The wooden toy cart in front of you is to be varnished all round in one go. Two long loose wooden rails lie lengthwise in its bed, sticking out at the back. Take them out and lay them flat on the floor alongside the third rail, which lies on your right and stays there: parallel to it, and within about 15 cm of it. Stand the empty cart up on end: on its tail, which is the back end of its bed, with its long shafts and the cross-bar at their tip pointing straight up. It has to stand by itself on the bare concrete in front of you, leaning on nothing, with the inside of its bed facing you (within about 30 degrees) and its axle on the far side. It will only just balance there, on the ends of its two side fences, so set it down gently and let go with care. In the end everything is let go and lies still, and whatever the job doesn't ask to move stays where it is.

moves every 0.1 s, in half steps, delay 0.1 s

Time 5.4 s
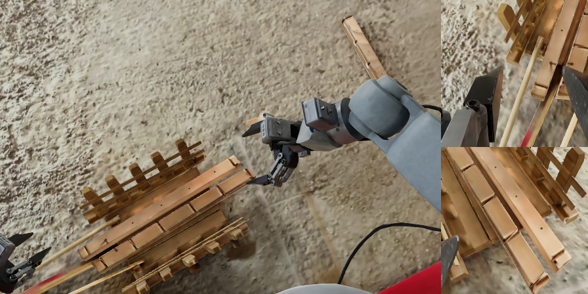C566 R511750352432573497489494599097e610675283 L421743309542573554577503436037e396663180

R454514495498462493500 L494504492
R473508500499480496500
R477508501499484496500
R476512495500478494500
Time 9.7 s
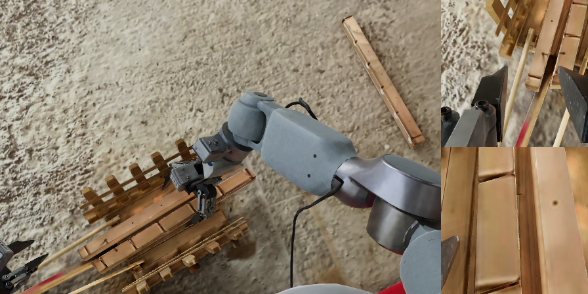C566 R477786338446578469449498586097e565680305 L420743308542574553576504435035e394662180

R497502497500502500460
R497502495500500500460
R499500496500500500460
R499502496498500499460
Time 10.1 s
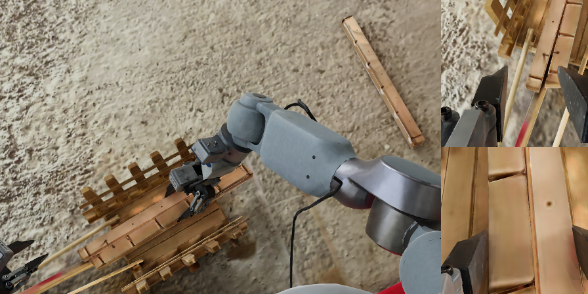C566 R476786339445578470449497586053e565681305 L420743308542574553576504435035e394662180

R499502496498500499460
R499502496500500500460
R499502496500500500460
R499502496
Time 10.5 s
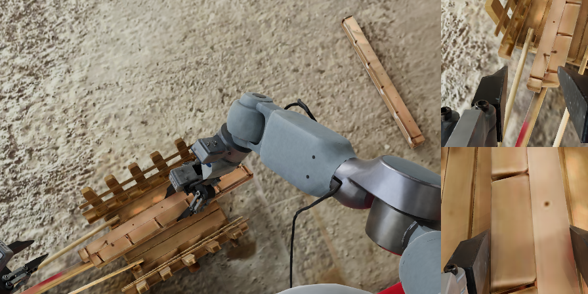C566 R476786339445578470449497586053e566680305 L420743308542574553576504435035e394662180

R499502496
R499502496
R499502496
R499502496
R499502496
R499502496
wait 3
R501470498
R501440498
R494416505
R485438508503498505490
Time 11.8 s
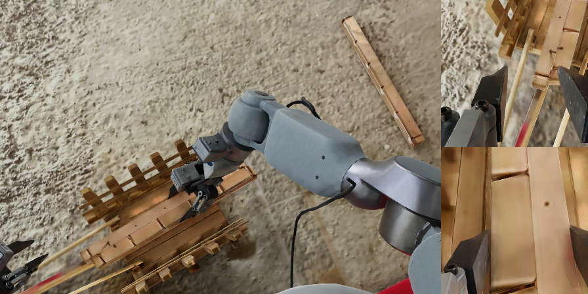C566 R478780337447579469450500587053e571680305 L420743308542574553576504435035e394662180

R486440504
R494428505
R491412508
R488438507
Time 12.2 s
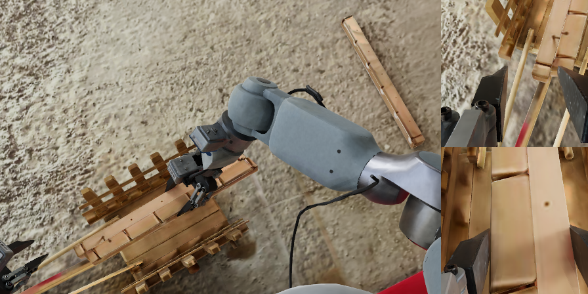C566 R478767337447579469450500586053e578678306 L420743308542574553576504435035e394662180

R496440513
R513430520501504502490
R515424527503506503490
R526442533503516505490 L513516504498512499500
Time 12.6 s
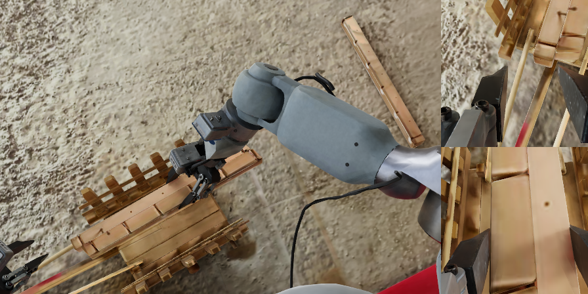C566 R480757339446579471452500588053e585675305 L420743308542574553576504435035e394662182

R541460537503528505490 L525530507496524501500
R539480530502522501490 L516526511496518501500
R536486527501518502490 L511522512496516501500
R540484535503524505490 L516526509495520503500
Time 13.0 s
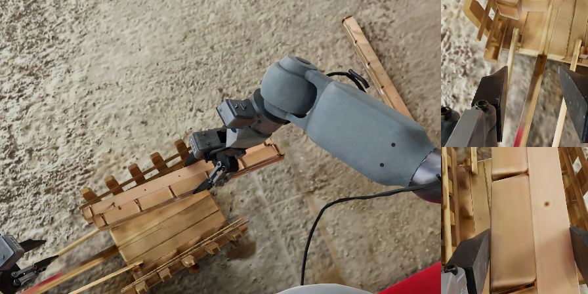C566 R487753344441578479466499594053e595673302 L425748308549575544566502425035e393665188

R556492542504526501490 L517526511498518501500
R551490538502524501490 L516526511498518501500
R549488539501526502490 L514532508495522503500
R551490540503524503490 L514528510496520501500
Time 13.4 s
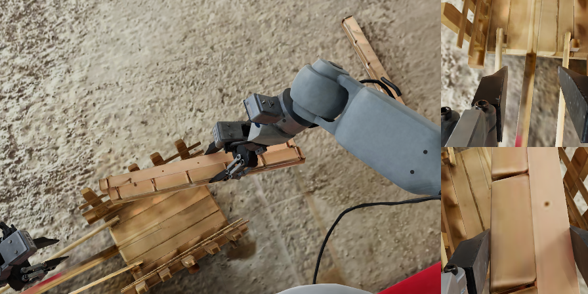C566 R499753352438578492485499599053e604672296 L429754310553577534553501415035e394669196

R551492538501524502490 L514536510498512501500
R553490541501528502490 L516548509498508501500
R552490543504526501490 L519548508498506499500
R551490540503524503490 L514554508
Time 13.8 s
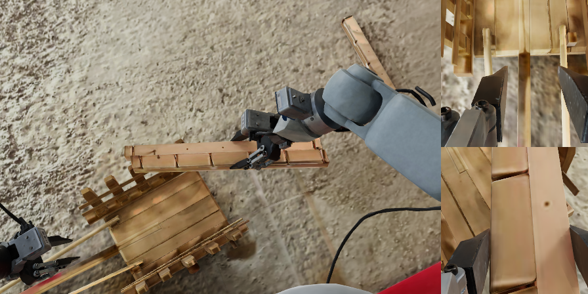C566 R511754358438579504504498600053e611670291 L433762311555578529546500411035e396674204

R550490542501526502490 L512564508
R551492540502524501490 L513562504
R551492540503524503490 L506532502
R552494543503528503490 L497508503
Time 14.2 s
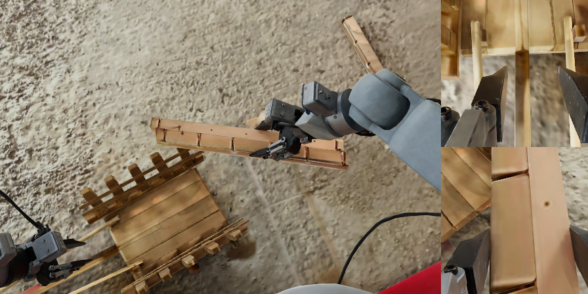C566 R521754365439578515521498598053e616668286 L435772312555578528546499411035e400677207

R549496538502524501490 L496500505
R547496537502524501490 L497500503
R551496544503530503490
R547498537504524501490
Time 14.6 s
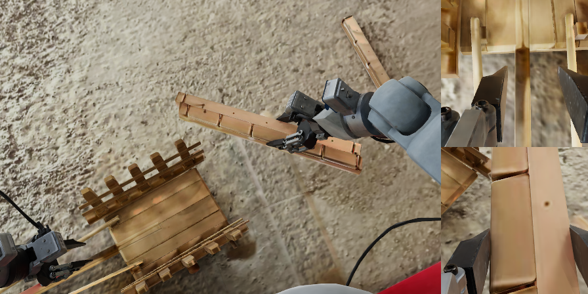C566 R532756372443578527540498592053e619668281 L435772312555578529546500411035e400678207

R546500535502522501490
R554502543501526502490
R552502543502524501490
R549506539502522501490
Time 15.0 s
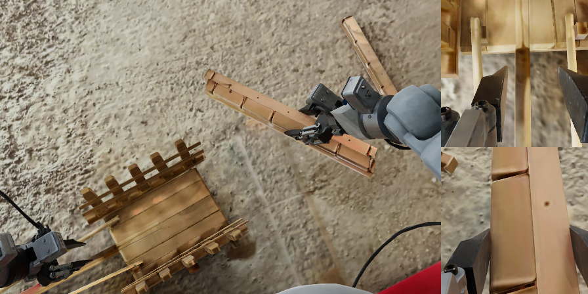C566 R542758378449578536555498584053e620669277 L435772312555578529546500411035e400678207

R550508542503522503490
R559514547504522501490
R538506532502514501490
R534504533503514503490
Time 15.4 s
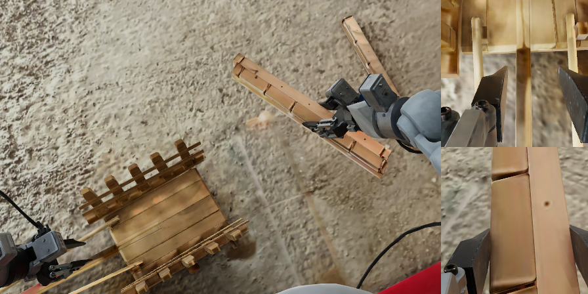C566 R552762383454578542565498576053e619670276 L435772312555578529546500411035e400678208

R544510542503520503490
R559520547502524501490
R537508532502514501490
R533508535504514501490
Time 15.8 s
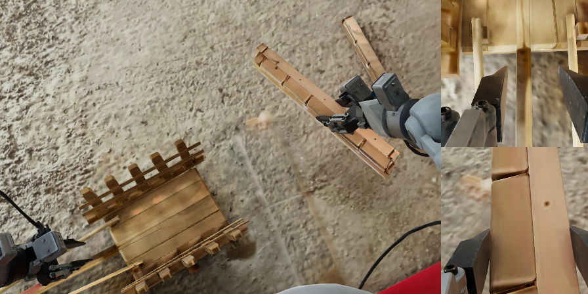C566 R561767388459578547574498567053e617673275 L435772313555578529546500411035e400678208

R543512546505520504490
R556520550503526503490
R535508536504516501490
R533506537504516501490
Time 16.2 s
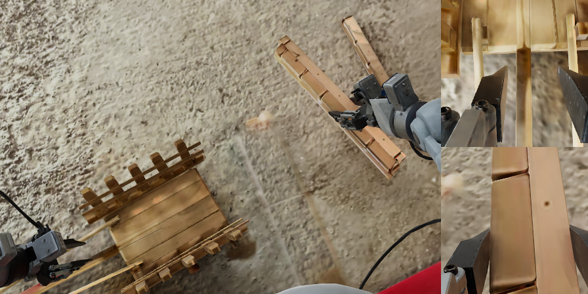C566 R570772393465578553582498557053e614675276 L435772313555578529546500411035e400678208

R541514545504520501490
R552518549504522501490
R535508537504516501490
R530502534504514501490
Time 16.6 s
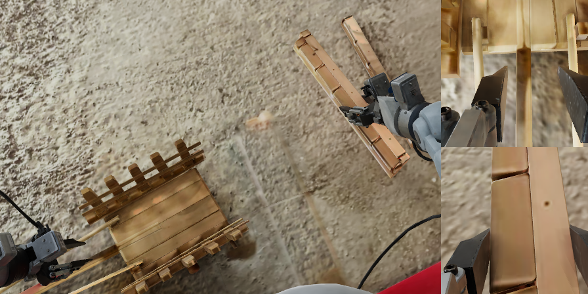C566 R578777399472578557589498546053e610678278 L435772313555578529546500411035e400678208

R524502532503512503490
R526500533503512503490
R521498529504510501490
R515494527504508501490
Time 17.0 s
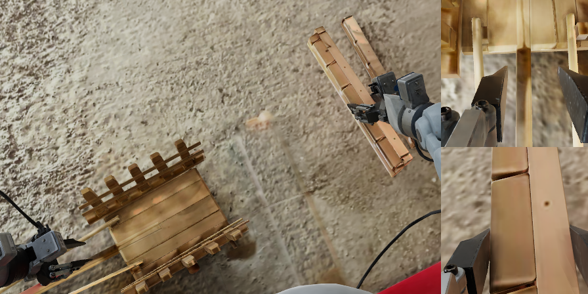C566 R583780402476578558592498540053e608679279 L435772313555578529546500411035e400678208

R511492526504506501490
R511492526506506502490
R510492524506506502490
R510494522504506501490
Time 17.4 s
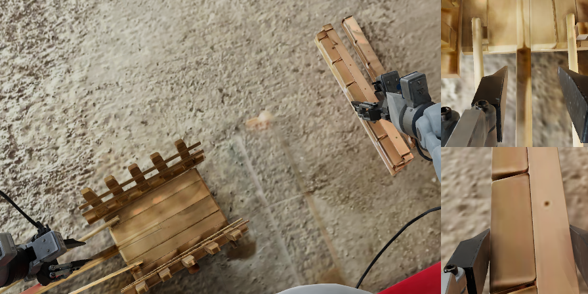C566 R585782403478577560593498536053e606680281 L435772313555578529546500411035e400678208

R510490524504506501490
R504486522
R499484518
R497484518
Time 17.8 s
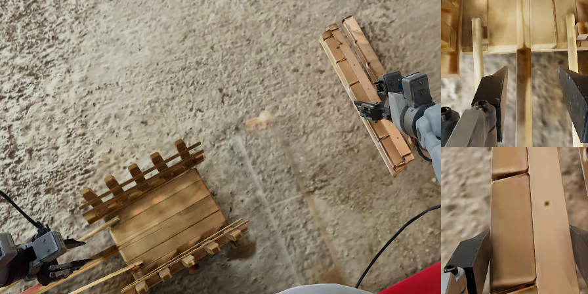C566 R587783404480577560594498534053e605680281 L435772313555578529546500411035e400678208

R497484518
R497484518
R497484516
R497484516
R499488512
R497488512
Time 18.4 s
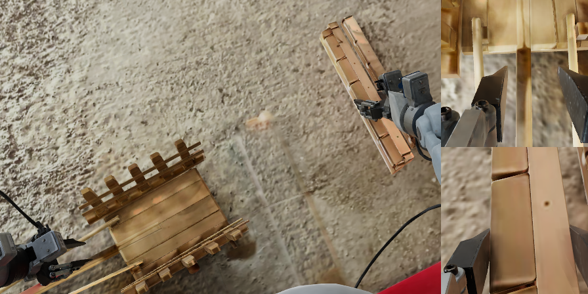C566 R586782405480577561594498534053e604681282 L435772313555578529546500411035e401678208

R497488512
R499488512
R497488512
R497490510
R497490510
R499490510
R499490510
R497490510
R497490510
R497490510
R497490510
R493508508 L505530506
R488528505 L509558511
R488536497 L511556505
R494538492 L507554504
R498530499 L505554510
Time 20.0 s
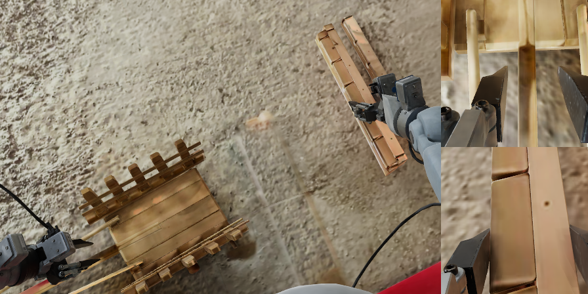C566 R584788406480576562594498534053e600682284 L436782315555578529546500411035e404682213

R497526497 L509548505
R497522497 L508540502
R498520499 L507534504
R496518499 L512530503
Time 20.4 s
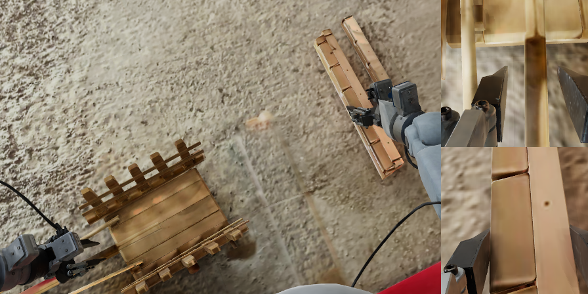C566 R584792405480576562594498534053e597683286 L439790317555578529546500411035e408684217

R499510498 L504518501
R501506498 L502514501498500499495
R499504502 L504514501500500500495
R499504502 L506516500
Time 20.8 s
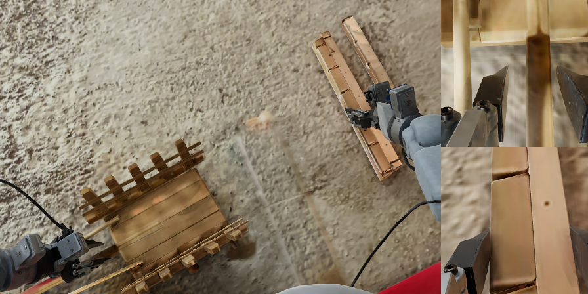C566 R584794405480576562594498533053e595683287 L440793317556578529547500412033e410685220

R499504502 L507516498
R500504500 L506516500
R498504499 L506514502
L502510501
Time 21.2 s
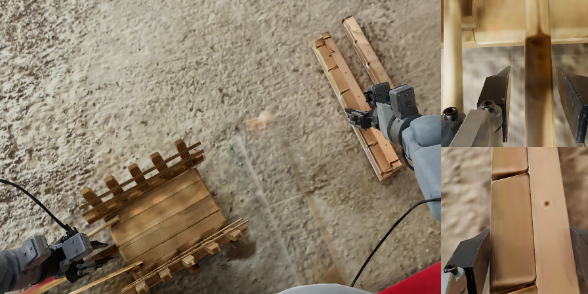C566 R584795405480576561594498533053e595683288 L441796318556578529547500412030e411686221

R498500501500498500533 L501506498498500501470
R500500500500498500533 L499502498498500501470
R500500500500500500529 L500500500500500500480
R504506495498500499511 L500500500500500500483
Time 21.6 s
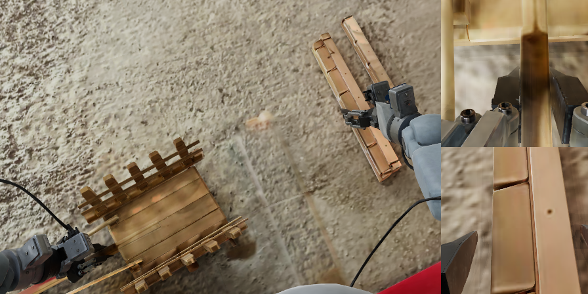C566 R583794406479576562594498534083e594683289 L441797318555578529547499412018e412687222

R504506495 L500500500500500500483
R504506495 L500500500500500500483
R501504496
R501504496
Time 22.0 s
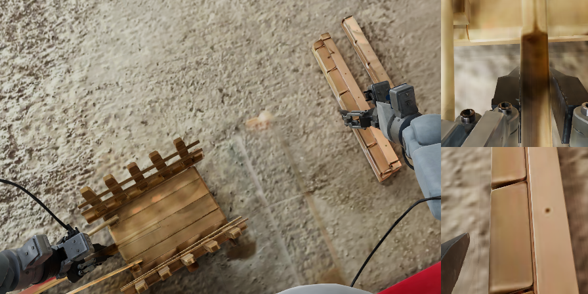C566 R583794406479576562594498534085e594683289 L441797318555578529547499412018e412687222

R501504496
R502504494
R502504494
R502504494
R502506492
R502506492
R504506495
R503504497
R503504497
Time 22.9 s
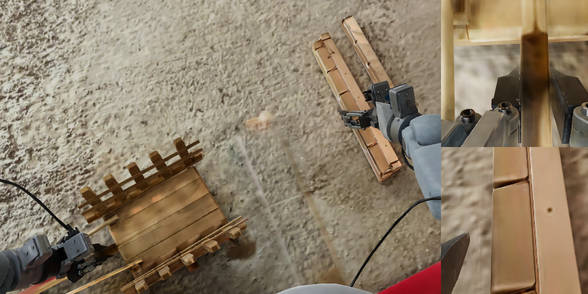C566 R583794405479576561594498534085e596683287 L441797318555578529547499412018e411686221

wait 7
R509472478 L501456502501502502490
R517446455 L500412506501504504490
R521428442 L507382527507514511490
R510424445 L514378544514522517490
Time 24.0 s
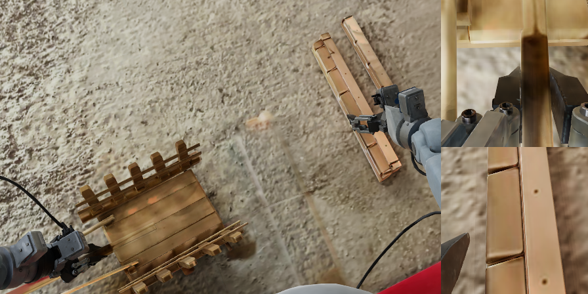C566 R587789399480577561594498533085e604682279 L439788317552581526546499411017e407684218

R510424447 L518386553517526522490
R514426446 L513396554513528525490
R506454466 L514410552512526524490
R497482489 L511418555512524522490
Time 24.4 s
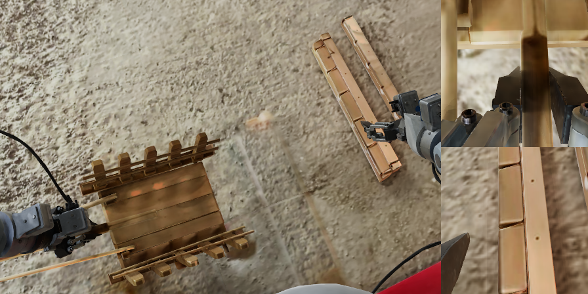C566 R591775388480576561594498534085e617676265 L439767326541588524527513405017e401678221

R494496498 L508440542510518515490
L506442543510518515490
L505440547509520519490
L509442547510516515490
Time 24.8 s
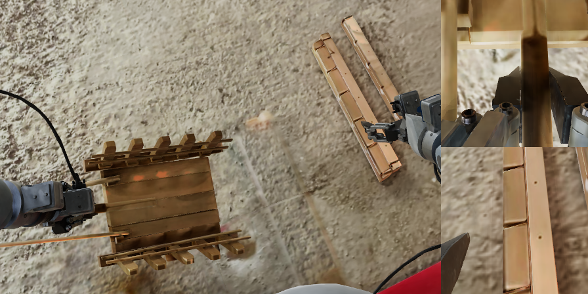C566 R590774388479576561594498534085e618676263 L439757334531592523512520403017e398674228

L512440551510516515490
L506442550509520519490
L509444548510518515490
L506444550509518517490
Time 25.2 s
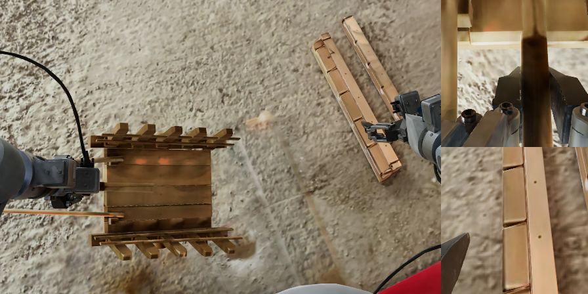C566 R590774388479576561594498534085e618676263 L439747343523594526498527404017e398671237

L504446549508520521490
L509450547508516515490e492466548
L505448547509518517490e490460549
L499446552510522524490
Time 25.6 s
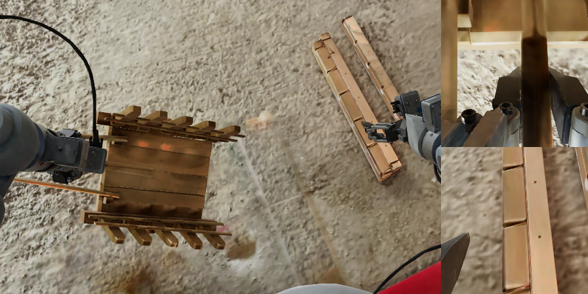C566 R590774388479576561594498534085e618676263 L439740351513595527482529406017e398666246

L502456542508516517490
L505456541508516517490
L496456541510522524490e498458543
L504444551513526527490e496448549
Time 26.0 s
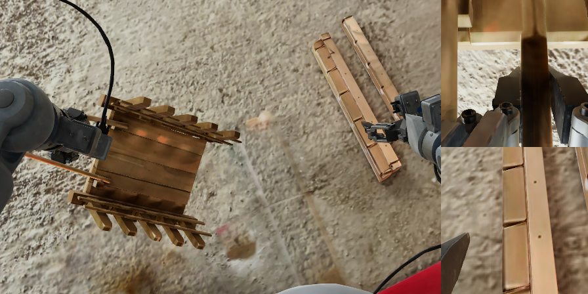C566 R590774388479576561594498534085e618676263 L439732359502595530465529411017e398660254

L502446549513524527490
L506466529508516517490
L506470521508516517490
L503468520508520521490e495462524
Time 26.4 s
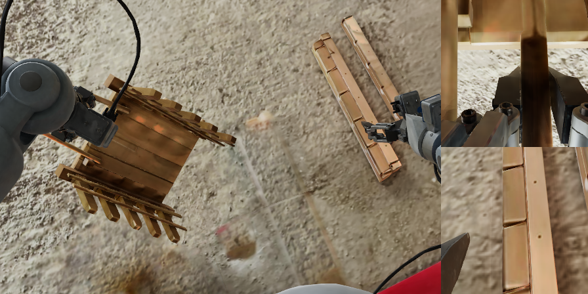C566 R590774388479576561594498534085e618676263 L438725365492593536449527418017e397653260

L507470519506516514490e492460521
L506470516509518517490
L500472513512522524490
L507480506510526528490
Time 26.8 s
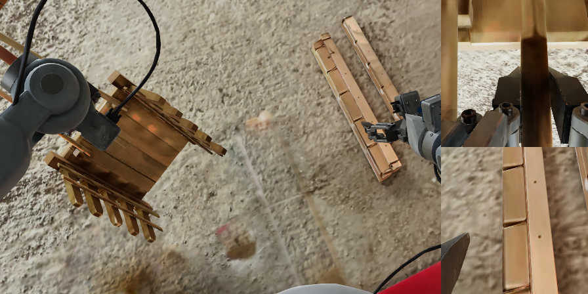C566 R590774388479576561594498534085e618676263 L439721368484589543435523428017e396648263

L505486504510526528490
L505494504510526528490e493472508
L507498504511526526490e493470508
L503500505510526528490
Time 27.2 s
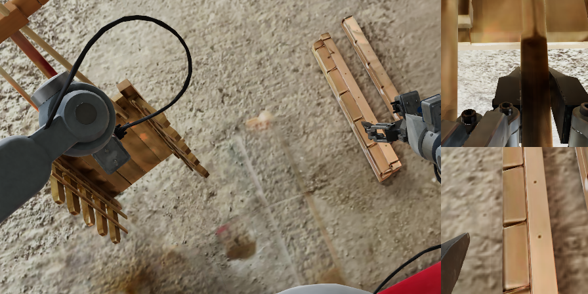C566 R590774388479576561594498534085e618676263 L439721368476583551421514440017e396645264

L501504502510526528490
L504506501510526528490
L506506502511526526490
L503500503508516515490
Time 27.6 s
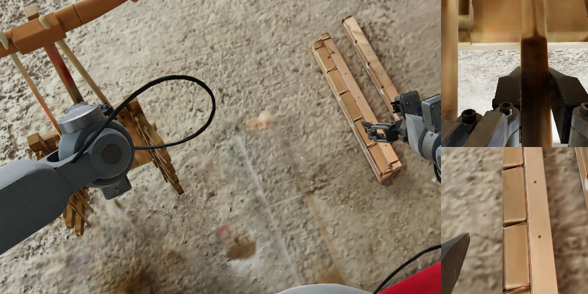C566 R590774388479576561594498534085e618676263 L440723368470572562409498458017e396643265

L503494503503504505490
L502488507
L502488509
L500488508
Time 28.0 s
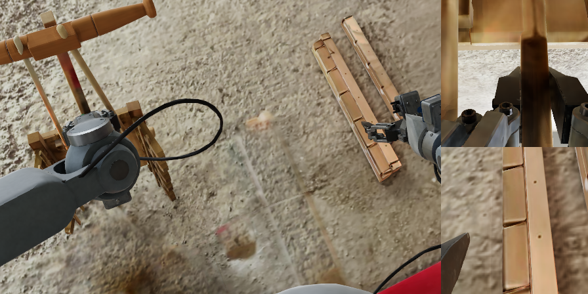C566 R590774388479576561594498534085e618676263 L440724368470572563408496460017e396643265

L498488508
L498488508
L498488508
L498488508
L498488508
L498490506
L499494504
hold
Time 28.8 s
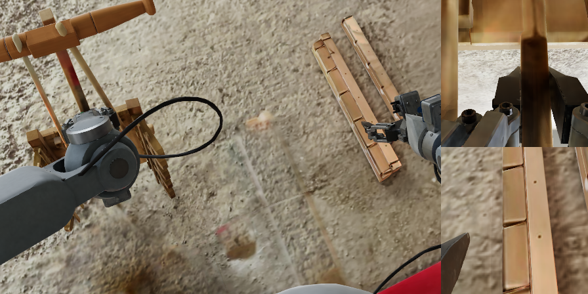C566 R590774388479576561594498534085e618676263 L440723368470571563408497460017e396643265

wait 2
L500508500
L500518500501500502490
L501522498
L504524495
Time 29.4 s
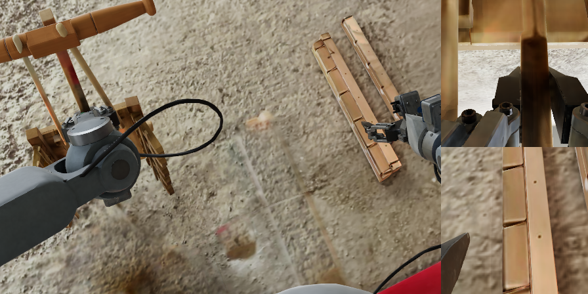C566 R590774388479576561594498534085e618676263 L440724369469570564408496460017e396644265

L503518497
L501518498
L501520496
L501520496
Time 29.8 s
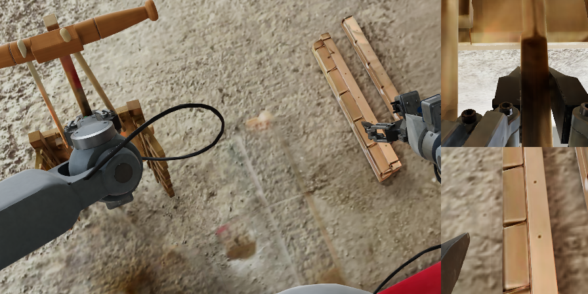C566 R590774388479576561594498534085e618676263 L440726369469570564409496460017e397645266

L503520497
L501514496
L501510496
L501508496
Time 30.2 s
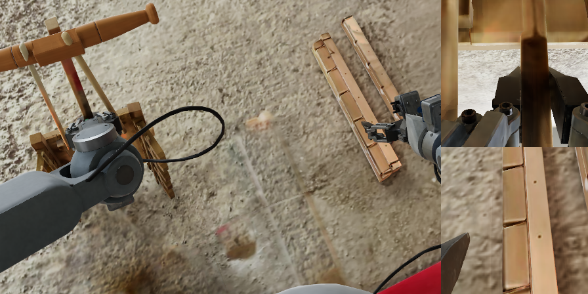C566 R590774388479576561594498534085e618676263 L440727369469570565409496460017e397646266

L501508496
L501508496
L501508496
L501508496
L501508496
L501508496
L501506496
L501506496
L503506497
L503506497
L501504496500500500507
L502502494
L504502495498500499514
L504502495
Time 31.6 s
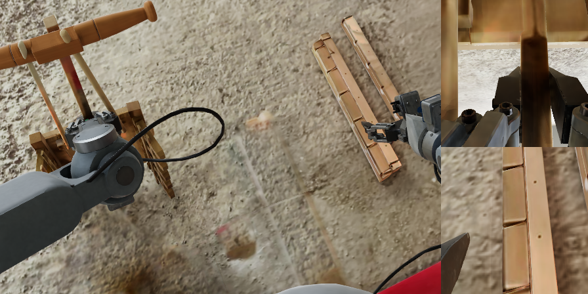C566 R590774388479576561594498534085e618676263 L440728369468570565409496459020e397646266

L503500497
L502500499500502500493
L502500499500502500491
L499500498500500500493
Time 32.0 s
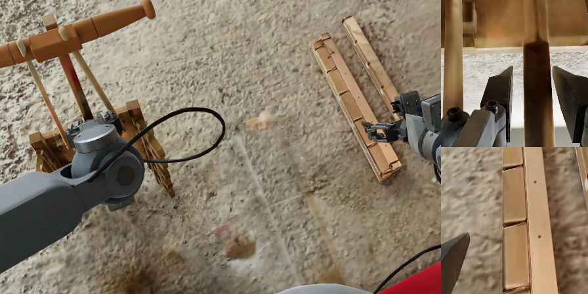C566 R590774388479576561594498534085e618676263 L440728369469570565408496460023e397646266

hold
hold
hold
hold
L499498498513500504500
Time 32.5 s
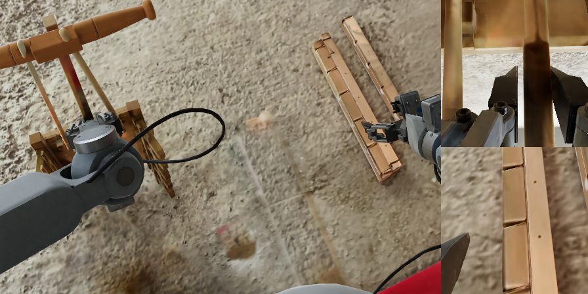C566 R590774388479576561594498534085e618676263 L440728369469570565408496460021e397646265

L501498498524500509500
L506508487524500509509
L507506490526500510509
L507506490515502506516
